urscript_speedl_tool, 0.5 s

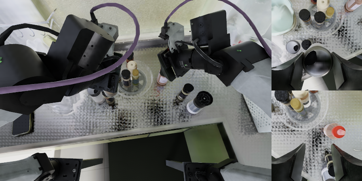R 115 421 287, -47 71 52, 73 -1 68, 52. L -86 364 215, 22 72 66, 95 0 -31, 54. Camera 618, 0 91 42, 100 0 0

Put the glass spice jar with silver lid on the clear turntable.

speedl(in_tool([-0.085, 0.063, -0.062, -0.11, -0.04, 0.12]), a=5) # right
rq_move(100) # right
speedl(in_tool([0.070, 0.071, 0.059, 0.18, 0.01, -0.19]), a=5) # left
rq_move(140) # left
